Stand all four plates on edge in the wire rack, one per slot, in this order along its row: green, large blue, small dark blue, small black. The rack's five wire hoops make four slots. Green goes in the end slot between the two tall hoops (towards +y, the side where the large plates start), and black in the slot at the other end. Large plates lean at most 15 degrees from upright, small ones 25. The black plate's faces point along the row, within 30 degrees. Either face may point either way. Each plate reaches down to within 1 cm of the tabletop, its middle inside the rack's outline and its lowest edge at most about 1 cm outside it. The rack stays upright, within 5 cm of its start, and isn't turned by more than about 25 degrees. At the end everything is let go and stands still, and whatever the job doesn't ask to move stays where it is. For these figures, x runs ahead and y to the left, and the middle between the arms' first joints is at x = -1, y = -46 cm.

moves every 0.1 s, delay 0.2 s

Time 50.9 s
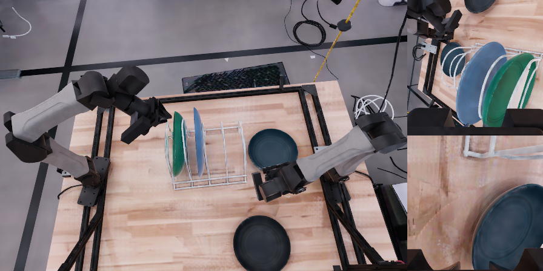C564 R558748326489589544479455587041 L460682350561578486422556472019

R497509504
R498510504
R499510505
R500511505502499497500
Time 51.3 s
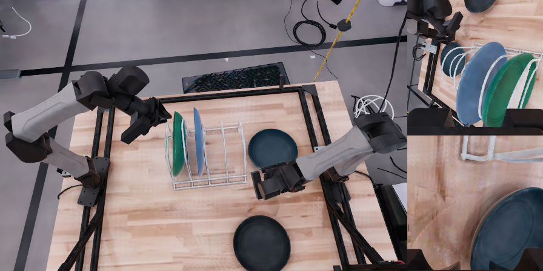C564 R557750328487589543480455587041 L460682350561578486422556472019

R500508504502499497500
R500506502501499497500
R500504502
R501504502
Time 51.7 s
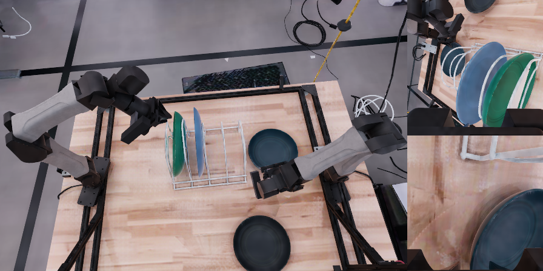C564 R556752328487589543479455587041 L460682350561578486422556472019

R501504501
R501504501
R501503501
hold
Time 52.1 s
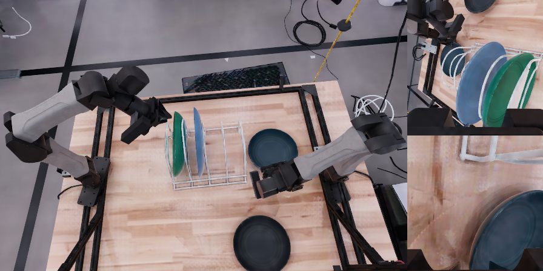C564 R556752329487589543479455587041 L460682350561578486422556472019

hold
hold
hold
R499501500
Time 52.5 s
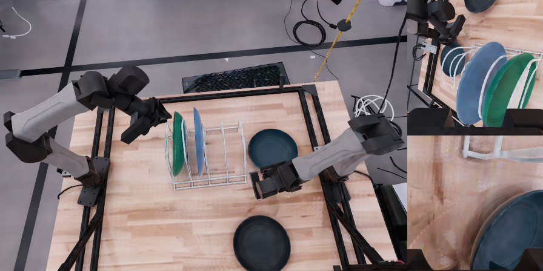C564 R557753329489589544477455586041 L460682350561578486422556472019

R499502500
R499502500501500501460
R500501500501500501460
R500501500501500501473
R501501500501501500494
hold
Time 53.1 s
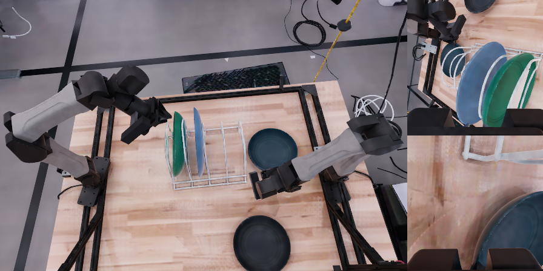C564 R556753329489589544478455586005 L460682350561578486422556472019

hold
hold
R503487502499501504496
R504474504498502508496
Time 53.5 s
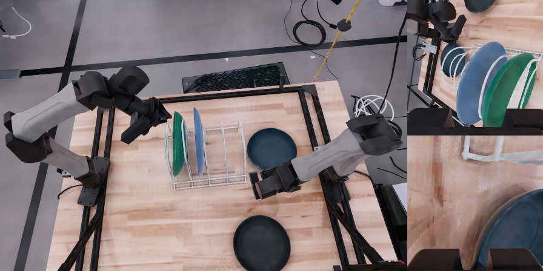C564 R556753329489589544478455586005 L460682350561578486422556472019

R505458508497502515496
R506448511497503520496
R505442516497504521496
R505441518498504520496
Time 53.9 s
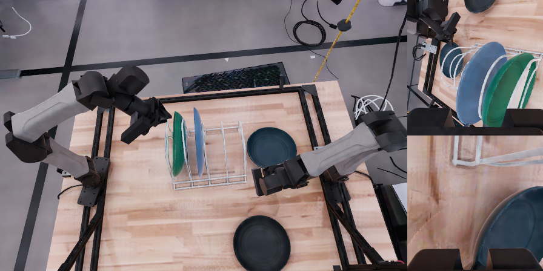C564 R555746329479589541484455588004 L460682350561578486422556472019

R497437520498503519496
R487431518498501521496
R477429516497500523496
R471431512496499523496
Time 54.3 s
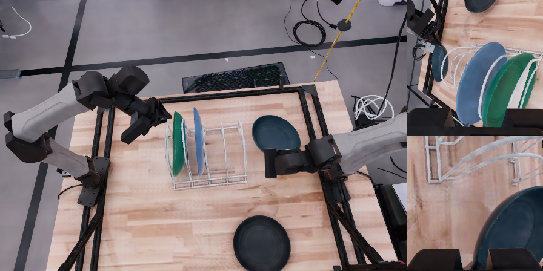C564 R556733334463584539499458591004 L460682350561578486422556472019

R464435509495498523496
R456435506495498525496
R446437504494498527496
R439438502494498528496
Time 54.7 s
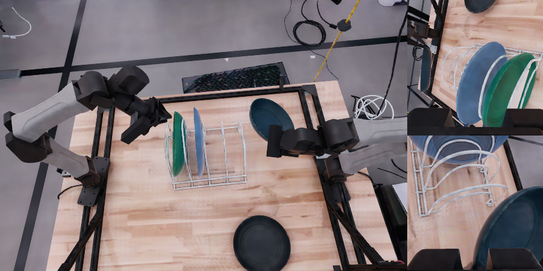C564 R547711340445574539516464592004 L460682350561578486422556472019

R434440501494498530496
R432440500494499531496
R436444499494500530496
R441447498494501529496
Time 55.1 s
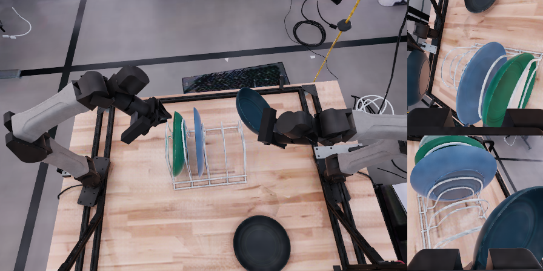C564 R531698341431563536524473593004 L460682350561578486422556472019

R446450498494501528496
R448451498494501528496
R448451498494501529496
R453453498494501528496
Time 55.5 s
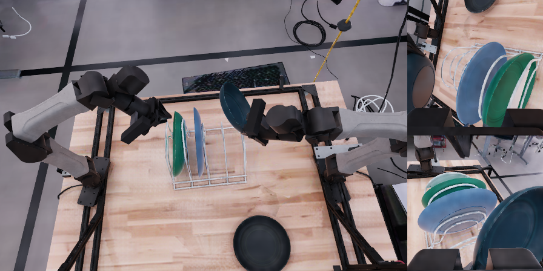C564 R516691341422552535530482594004 L460682350561578486422556472019

R457454498494501527496
R462455497495501526496
R467457497495501525496
R472460497496500523496
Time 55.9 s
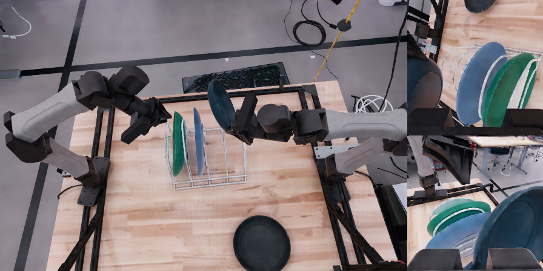C564 R502686341415538535536494593004 L460682350561578486422556472019

R480465499497500518496
R483472499498500516496
R484478498498500515496
R485481498498501514496
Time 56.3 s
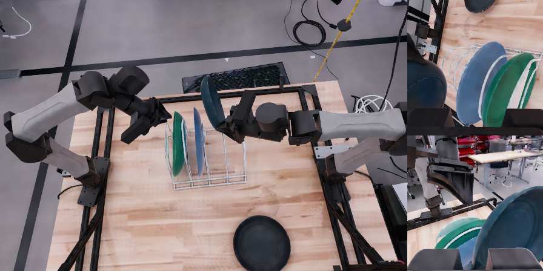C564 R496681341410527535538504593004 L460682350561578486422556472019

R486486498498501513496
R487488498498501513496
R487488498498501513496
R490487497498501511496
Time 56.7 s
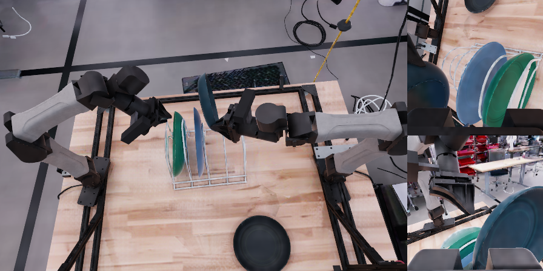C564 R492679341409519536538509592004 L460682350561578486422556472019

R492485497499500509496
R495485497499500507496
R497486497500500506496
R497489497500499505496
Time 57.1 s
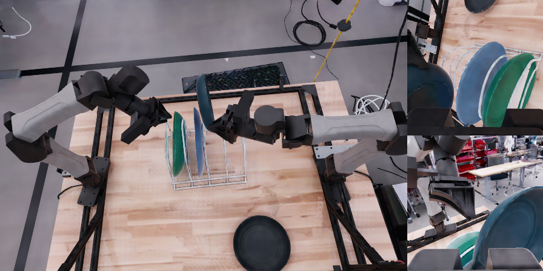C564 R490679341408515537539513591004 L460682350561578486422556472019

R498489497500499505496
R498491497500499504496
R499494497
R500496498
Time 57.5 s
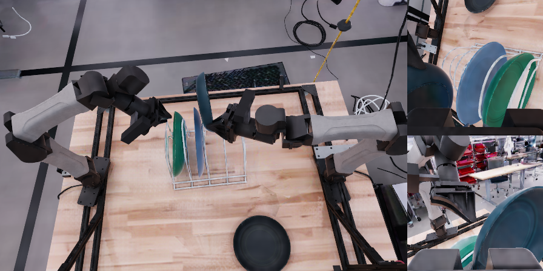C564 R489677341408512537539515591004 L460682350561578486422556472019

R500498499
hold
hold
R502503497498501500496
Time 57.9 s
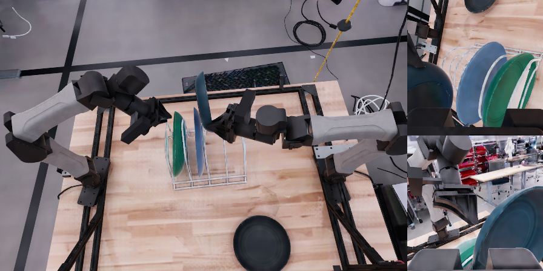C564 R489676340408510537538515591004 L460682350561578486422556472019

R503507494496502501496
R504513491494504501496
R506517490492505500496
R507517490492505501496
R507516491492504502496
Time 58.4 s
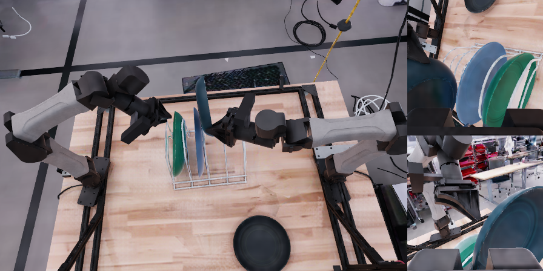C564 R489679337408512537538518590004 L460682350561578486422556472019

R509517492492503502496
R510515492492503502496
R510516490491503503496
R510517487490502504496
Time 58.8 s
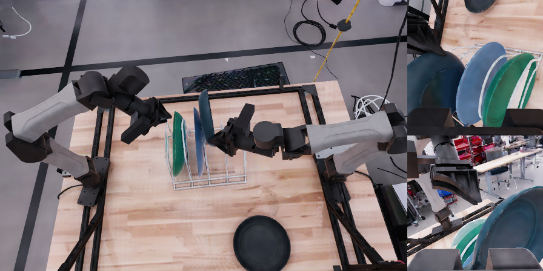C564 R490688333409517538541524588004 L460682350561578486422556472019

R509523486488502504496
R507528486486502503496
R504517490489503503496
R502519491488503504496
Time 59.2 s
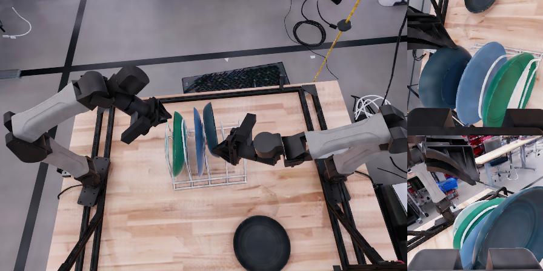C564 R492699328409522536542532585004 L460682350561578486422556472019

R501522491487503504496
R501522494489502502496
R499526495489502500496
R495523496489501501496
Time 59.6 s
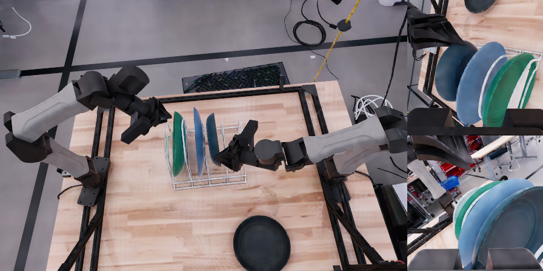C564 R494706325410525535542542580004 L460682350561578486422556472019

R495520496491501501496
R495521496494500500496
R495518497496499500496
R494515497497499500496
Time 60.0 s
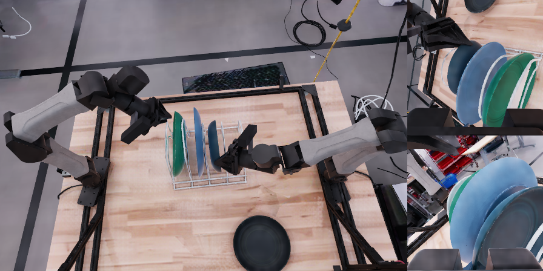C564 R493713324410528534544549575004 L460682350561578486422556472019

R495514497
R496513497
R497513497
R497513497
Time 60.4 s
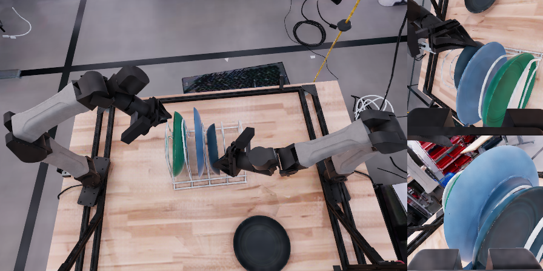C564 R492717323411529534545551574004 L460682350561578486422556472019

R497513497
R497511497
R498509497
R499506497
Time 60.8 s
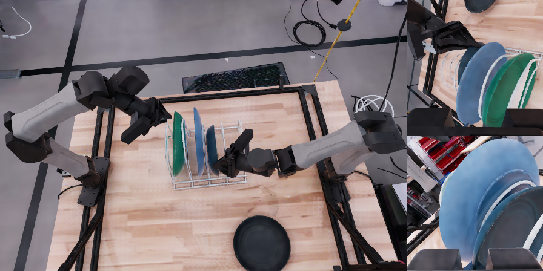C564 R491719323411529534544551573004 L460682350561578486422556472019

R500505497
R500505497
R500506497
R500506497
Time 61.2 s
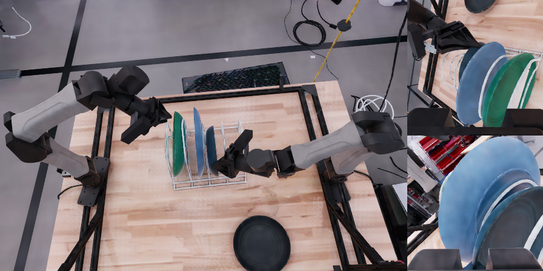C564 R491720323410528534544552573004 L460682350561578486422556472019

R500506498
R501504498
R500501499
hold
hold
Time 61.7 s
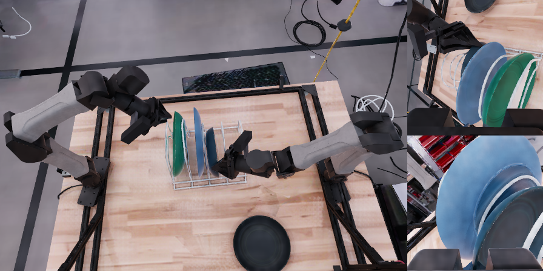C564 R491721323410529533544551574004 L460682350561578486422556472019

hold
R499498499500500501516
R498497498500500501516
R498497498500500501515
R499499499
hold
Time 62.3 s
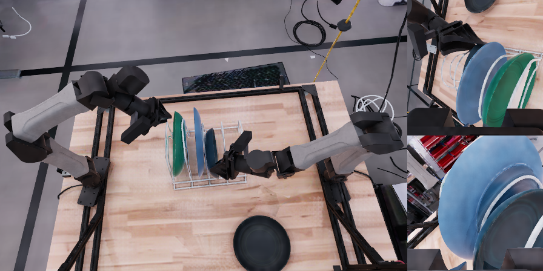C564 R491721322410529532543552574022 L460682350561578486422556472019

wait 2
R506500496498498496500
R513499491496495492500
R524502483493491486500
R533500476491487483500
R537501471490486482521
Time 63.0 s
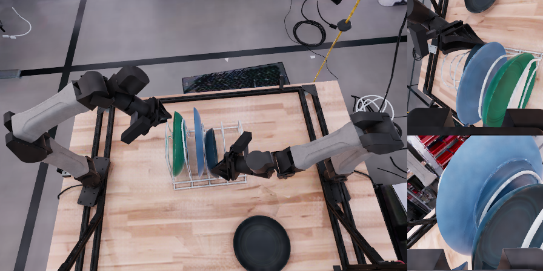C564 R492723321411533530544551574019 L460682350561578486422556472019

R540508468489486481521
R536514472491488482510
R538518472491489481500
R539517473491489482500
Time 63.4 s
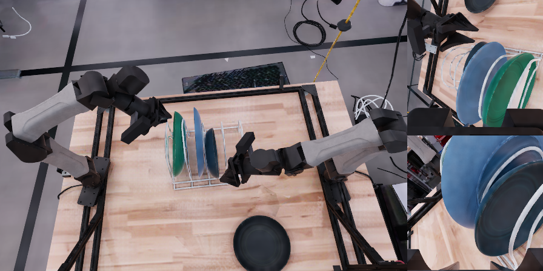C564 R500723315413546519543551575043 L460682350561578486422556472019

R538512473492490484500
R540511473491489485500
R542513472491489484500
R542515475491490484500
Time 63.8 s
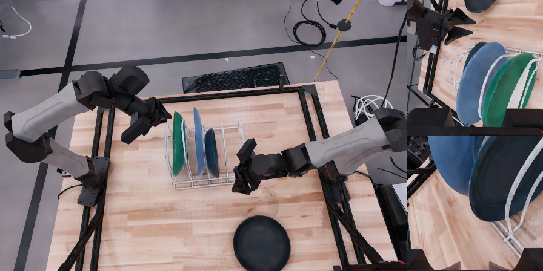C564 R511730306422563505544548576040 L460682350561578486422556472019

R545518474491490482500
R548520474491489481500
R546519477492490482500
R548519478492489481500
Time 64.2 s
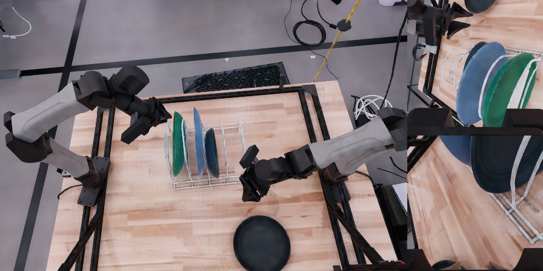C564 R520734298431572492542548577040 L460682350561578486422556472019

R546517480491490481500
R543515481492490483500
R540513484492491483500
R536512486493491484500
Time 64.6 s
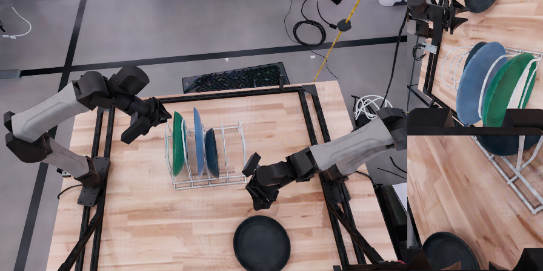C564 R530738292445581481542547577040 L460682350561578486422556472019

R532511489494492484500
R528511491495492485500
R525509493496493487500
R521505493496493489500
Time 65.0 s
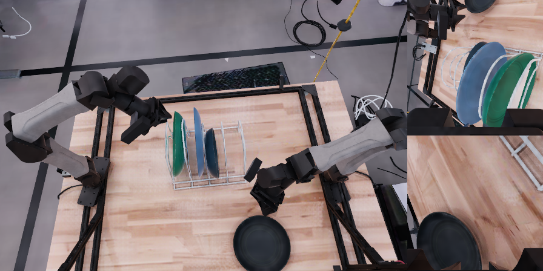C564 R537741288456585472542547577040 L460682350561578486422556472019

R518503494495492489500
R516503494495491488500
R514501494494490488500
R510496496495492492500
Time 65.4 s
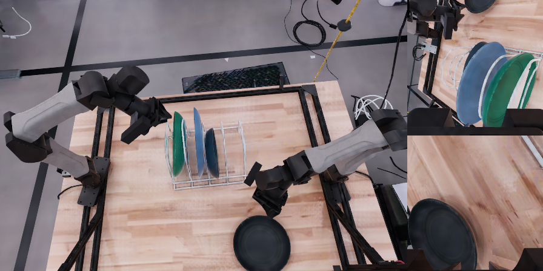C564 R542744286468589466544545578040 L460682350561578486422556472019

R506494499496495496500
R505494501498496498500
R503494502499497499500
R502494502
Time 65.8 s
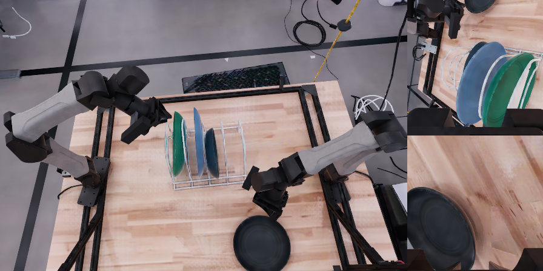C564 R545745284477589462543545579040 L460682350561578486422556472019

R501494502
R500495502
R501497502
R501499501
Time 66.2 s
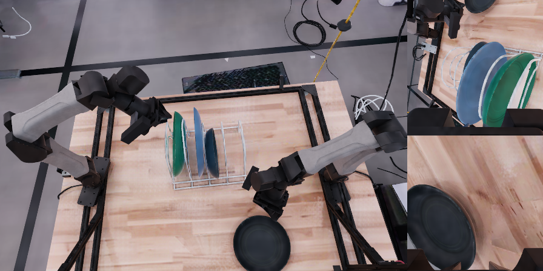C564 R545744284478589460542545579040 L460682350561578486422556472019

hold
hold
hold
hold
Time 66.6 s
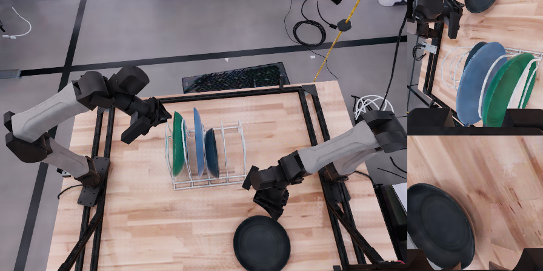C564 R546743285479589460541545579040 L460682350561578486422556472019

R496506496
R493513493
R493513493
R491515491
R492515489
R493514490
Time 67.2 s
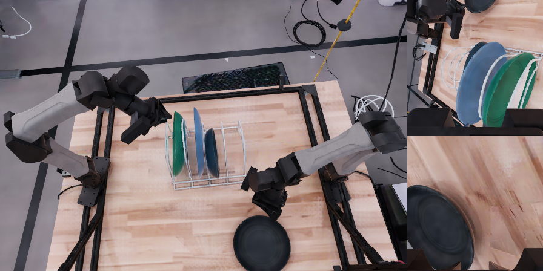C564 R545746284480590460541544580040 L460682350561578486422556472019

R494515491
R495514493500503501500
R496515493500503501500
R498514495
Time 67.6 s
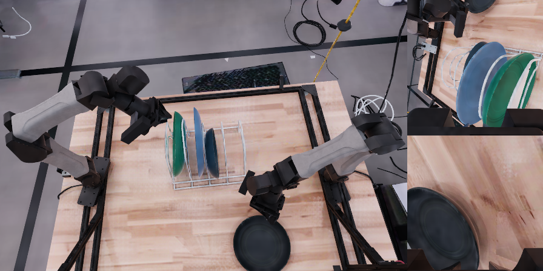C564 R543748282480589459540545580040 L460682350561578486422556472019

R500516495
R501518495502502499500
R502518495502502498500
R503516497502502498500
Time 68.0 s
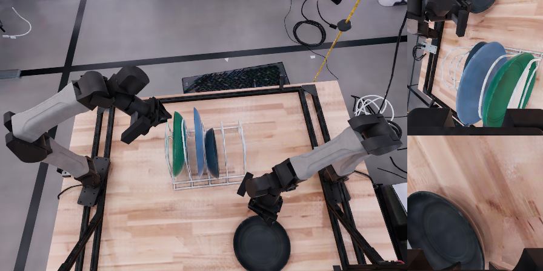C564 R541749280478588458540547579040 L460682350561578486422556472019

R502513499502503499500
R502511500502503500500
R503511500502502500500
R504512501502502499500
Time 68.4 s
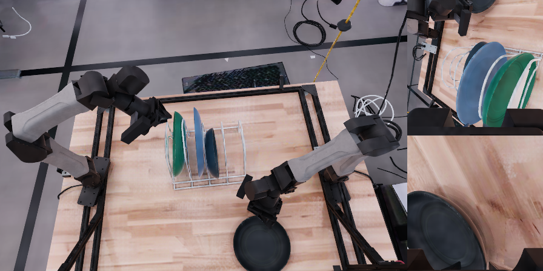C564 R541750279479588458540547579040 L460682350561578486422556472019

R504512501502502499500
R504510501502502499500
R502506501
R499503500
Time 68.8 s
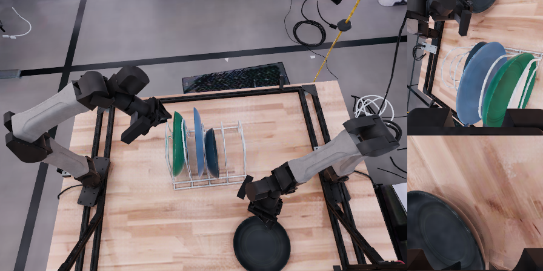C564 R542752279479589459541546579040 L460682350561578486422556472019

hold
hold
hold
hold
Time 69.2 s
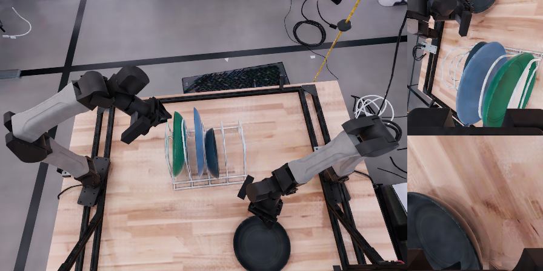C564 R541753279478589460542546578040 L460682350561578486422556472019

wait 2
R502501500
R502502500
R501502500500500499461
R501502500500500499461
R500501500500500500474
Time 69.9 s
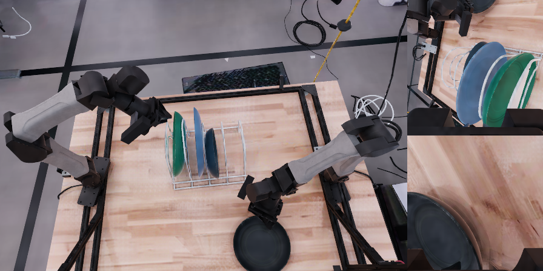C564 R541753279478589460542546578040 L460682350561578486422556472019

hold
hold
hold
R496488503501498505497
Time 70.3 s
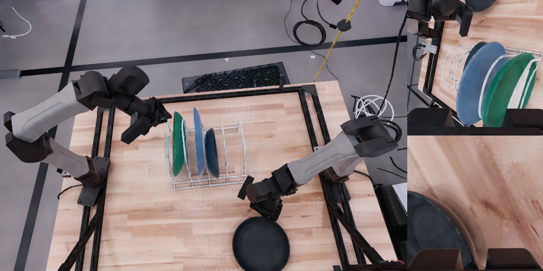C564 R542754279479589460542545579004 L460682350561578486422556472019

R493477506503497510497
R488465513505494517497
R483455520507491522497
R480450527509489525497
R476447533509488526497
R473443539510488528497
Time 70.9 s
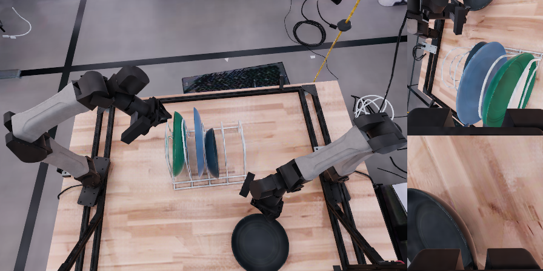C564 R540747281469587462532547582003 L460682350561578486422556472019

R473441542510487528497
R474440545510486528497
R476439547511485528497
R478438548510484528497
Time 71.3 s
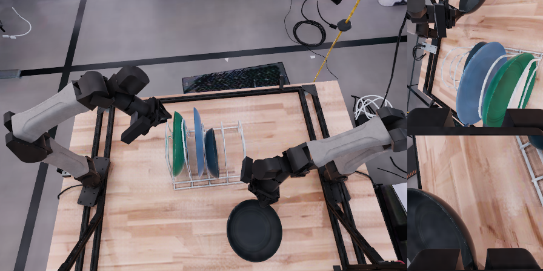C564 R531734293451580466514546588003 L460682350561578486422556472019

R480436547509482528497
R480434547509481529497
R481434547510481529497
R482434545510480530497
